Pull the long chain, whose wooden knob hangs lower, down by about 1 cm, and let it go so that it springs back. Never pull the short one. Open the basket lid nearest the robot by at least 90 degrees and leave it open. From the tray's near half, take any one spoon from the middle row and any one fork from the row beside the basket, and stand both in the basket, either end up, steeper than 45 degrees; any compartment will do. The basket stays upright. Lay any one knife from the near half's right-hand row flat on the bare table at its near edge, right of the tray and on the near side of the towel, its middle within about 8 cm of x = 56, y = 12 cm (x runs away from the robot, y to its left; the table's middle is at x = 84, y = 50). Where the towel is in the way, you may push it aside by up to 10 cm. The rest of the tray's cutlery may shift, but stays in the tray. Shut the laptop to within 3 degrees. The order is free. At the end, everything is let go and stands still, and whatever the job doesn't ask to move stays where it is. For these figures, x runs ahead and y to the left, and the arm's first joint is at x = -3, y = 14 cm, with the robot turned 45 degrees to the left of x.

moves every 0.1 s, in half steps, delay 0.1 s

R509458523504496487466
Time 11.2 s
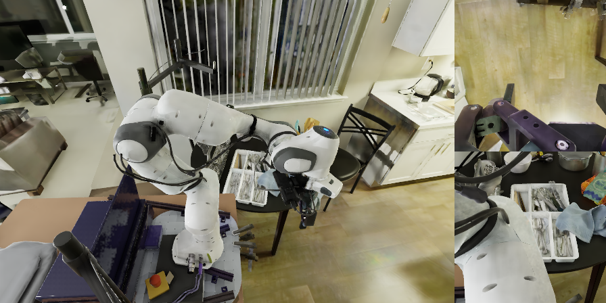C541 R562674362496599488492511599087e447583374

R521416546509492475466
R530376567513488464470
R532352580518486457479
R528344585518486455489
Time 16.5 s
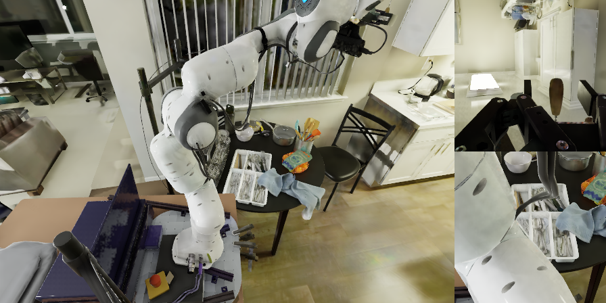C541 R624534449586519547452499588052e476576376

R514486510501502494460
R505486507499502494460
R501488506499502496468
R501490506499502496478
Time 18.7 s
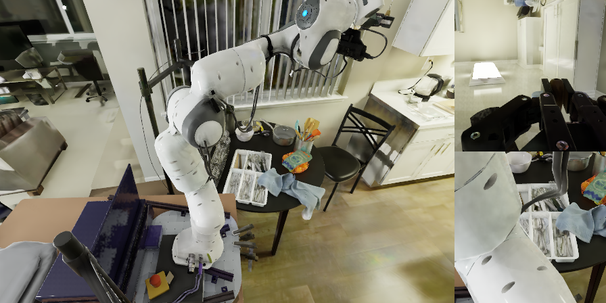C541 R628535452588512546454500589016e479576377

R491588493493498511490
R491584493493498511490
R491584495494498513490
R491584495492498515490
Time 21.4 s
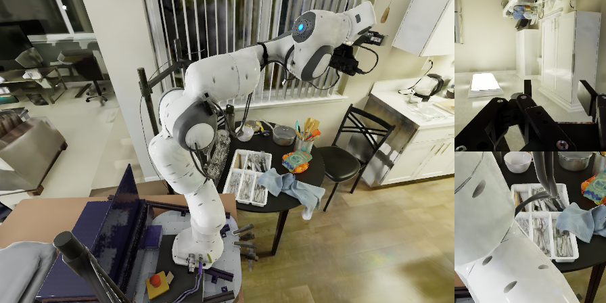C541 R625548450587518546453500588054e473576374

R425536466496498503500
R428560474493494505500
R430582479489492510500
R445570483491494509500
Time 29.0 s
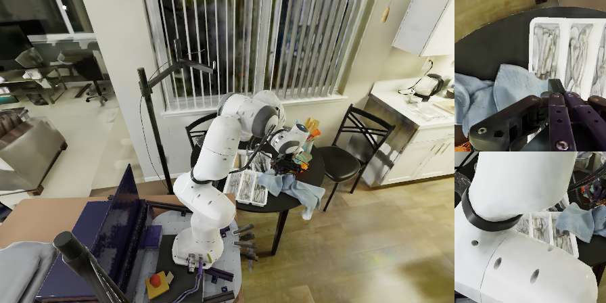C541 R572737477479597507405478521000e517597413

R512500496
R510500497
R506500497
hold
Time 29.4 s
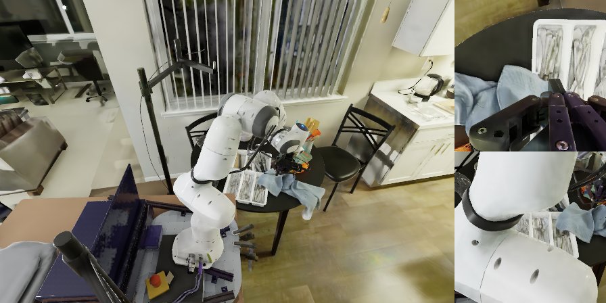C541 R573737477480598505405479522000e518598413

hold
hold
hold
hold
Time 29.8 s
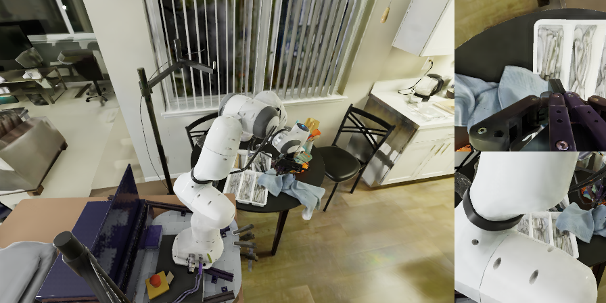C541 R574738477480598505405479523000e519598413

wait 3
R502530498499498496500
R506560497499500492500
R508586497499500490500
R510604499498500486500
R510612499498500484500
R512608500498500484500
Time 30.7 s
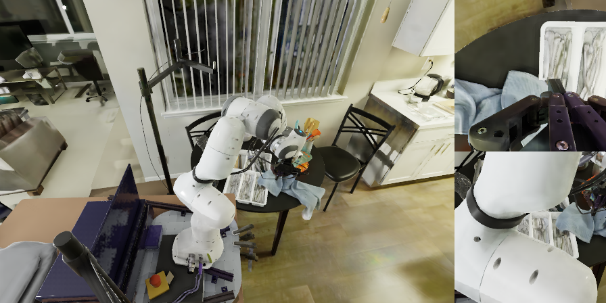C541 R574748476482598504404482523000e521603416

R512606502498500484500
R515604504498500484500
R517602506498500484500
R519602507497500482500
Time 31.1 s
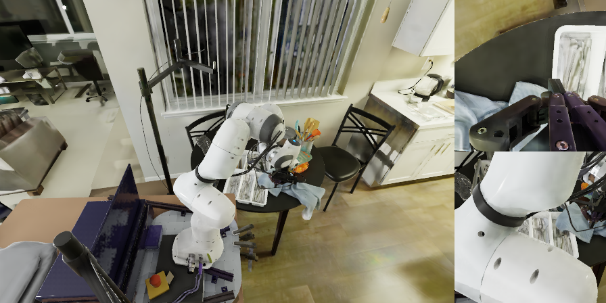C541 R575762475487599502404487523000e525610421

R521604507497500482500
R521604505497500480500
R523604507497500482500
R525604509498498484500
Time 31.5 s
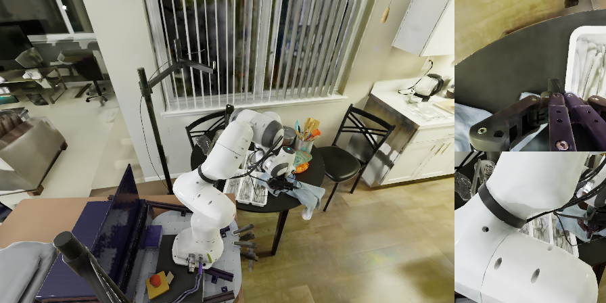C541 R575778475493600501403493524000e528621427

R528594510498498486500
R529592518500498488500
R530594526500498488500
R528578526501498490500
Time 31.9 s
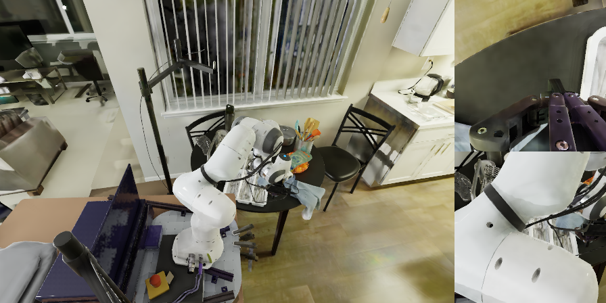C541 R576792476495600500403496524000e530632432

R531558546501498490500
R533536564501500490500
R535518580499500492500
R534510586497498492500
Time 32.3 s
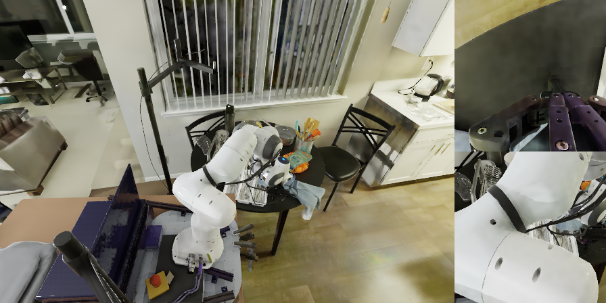C541 R578800482497600501403497524000e531642434

R535506588497498494500
R536508586497498494500
R526470539497498494500
R515430494497498492500
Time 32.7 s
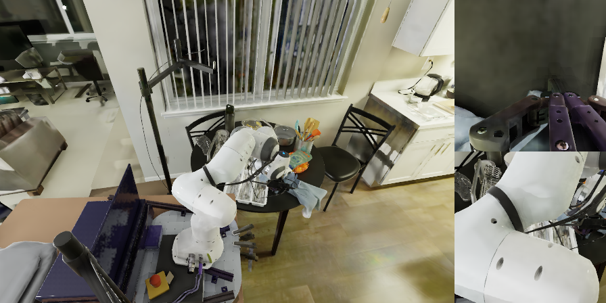C541 R581799495497600501403497524000e529647437

R481408491497500494520
R448394501495504495520
R422406523495506497516
R410426537495508497508
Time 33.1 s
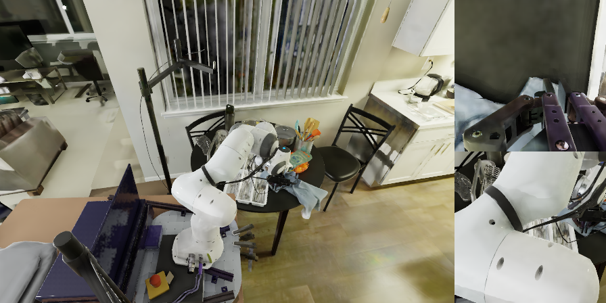C541 R580791498498600502403498526016e527642437

R414446536495508497500
R440464521495506497500
R455472512495506497500
R469474508495506497500
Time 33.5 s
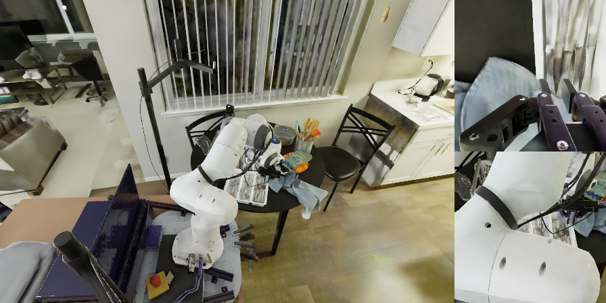C541 R568784507498600502404498529020e520636440

R473474508495504497500
R475474508495504497500
R477476507495502497500
R483478506
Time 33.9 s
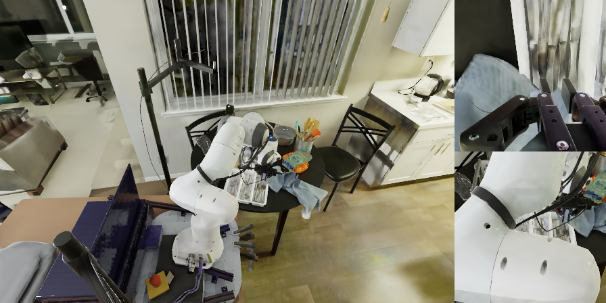C541 R563783510498600502405498532020e517635442

R486478504497502496500
R488480504
R491480505
R489480506
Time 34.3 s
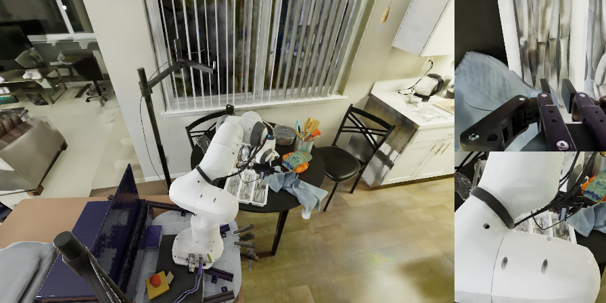C541 R560782512498600501405498533020e516634442

R492482503
R496482499
R501484496
R503484494
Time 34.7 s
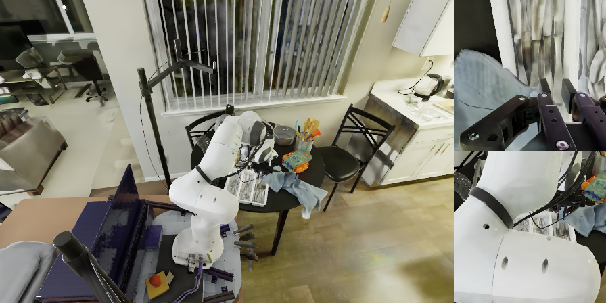C541 R559781513498600501406498533020e515634443

R503484494
R501484496
R499486496
R497490496
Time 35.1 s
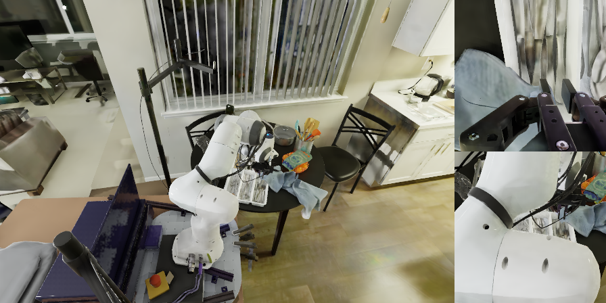C541 R560780513499600501405499533020e514634443

R495494495
R497498492
R497500492
R499502496
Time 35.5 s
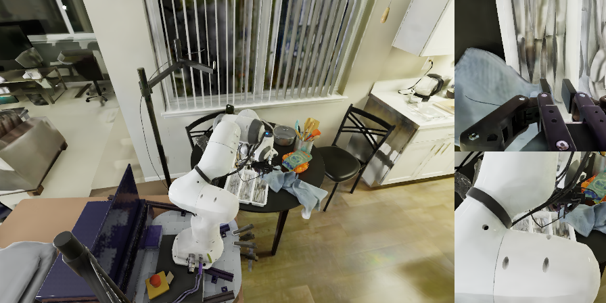C541 R560779513500600500405500532020e513633443

R498500500
R498500502
hold
hold
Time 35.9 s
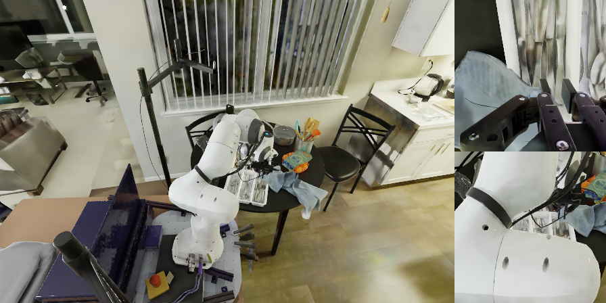C541 R559779512500600499405500533020e513632443

hold
hold
hold
hold
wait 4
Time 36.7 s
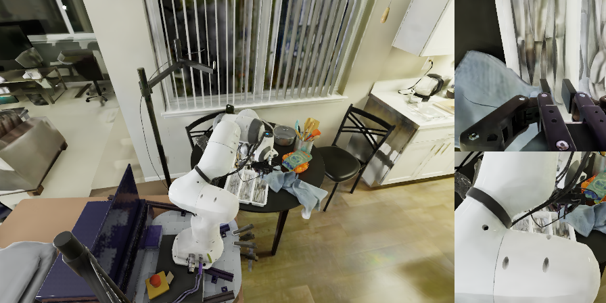C541 R559779512500600500406500533020e513632443

hold
hold
hold
R508526485500504500500
R514552470500506500500
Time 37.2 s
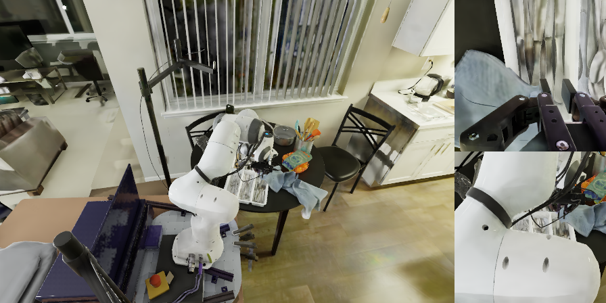C541 R559779512500600500406500533020e513632443

R517564463500506500500
R516578471
R512578484
R508572499
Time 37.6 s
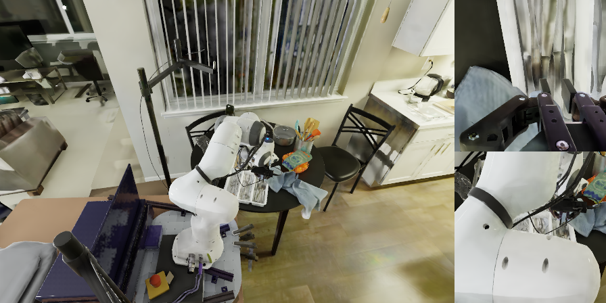C541 R560786507500600500406500535020e514635443

R509562509
R510552515
R512546516
R512540516
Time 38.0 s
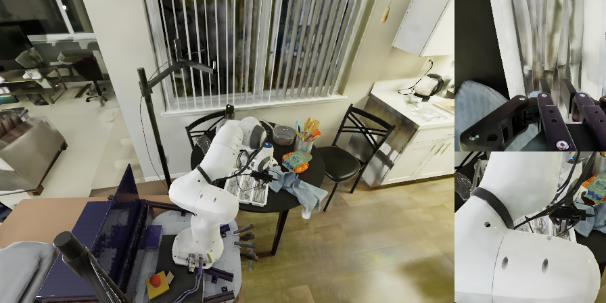C541 R560793505500600499406500535020e516640444

R512538516
R512538516
R512538514
R512536514
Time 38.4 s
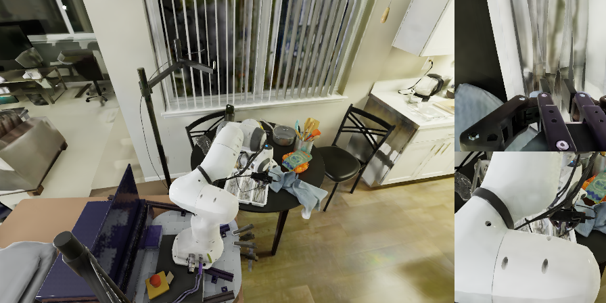C541 R560797505500600499406500535020e516643444

R512530514
R512524514
R512518512
R510518513
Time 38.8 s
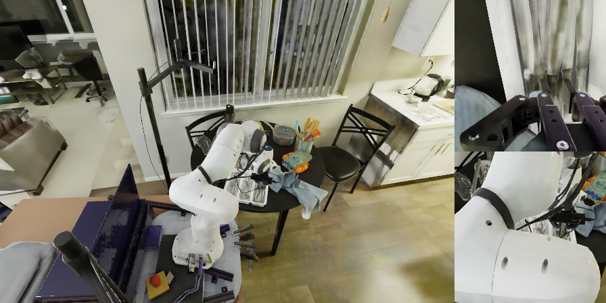C541 R560798505500600500406500535020e516645445

R508518511
R507516509
R505514507
R502512502
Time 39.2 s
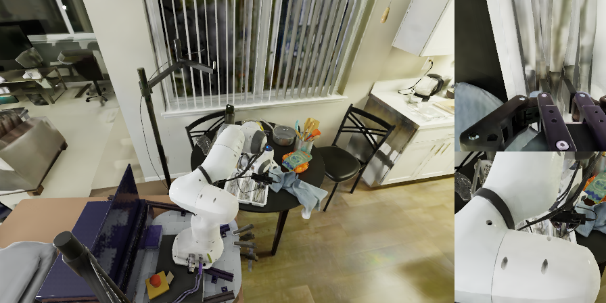C541 R561799507500600501407500536020e517647445

R502512498
R501512496
R501510494
R501510494
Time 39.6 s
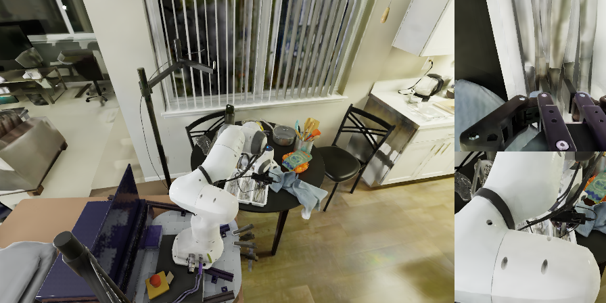C541 R561799508500600501407500536020e517647444

R501510494
R501510494498500500480
R501510494498500500480
R501510492498500500483
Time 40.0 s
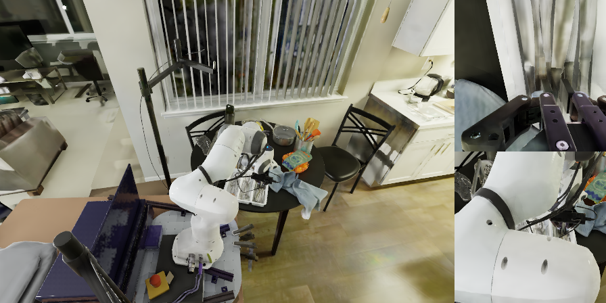C541 R561799508500600501407499536013e517647444

R501510490496500501490
R499510490496500501490
R499510490496500501490
R499510490
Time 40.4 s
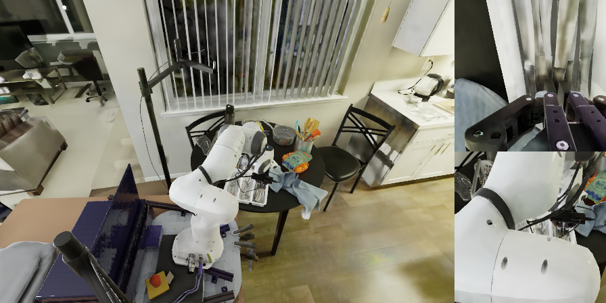C541 R561799508500600502407499536009e517648444

R499510490
R499510490
R499510490
R498488488484500504491
R498466486473500508491
R492452469461500512491
R488440455457500512491
